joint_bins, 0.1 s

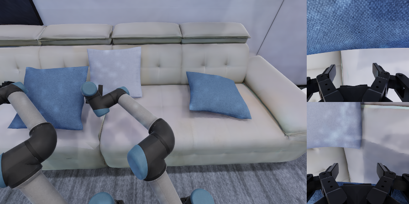R joints -138 -54 54 -138 -98 122, 600 416 185, 65 38 -66, -73 5 -68, 73. L joints -134 -49 37 -105 -127 132, 591 849 205, 68 -14 -71, -72 2 -69, 71. Camera -200 0 850, 73 -2 -69, -3 -100 0

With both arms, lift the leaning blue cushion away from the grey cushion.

128 130 125 129 129 127 219 129 128 128 127 128 127 214
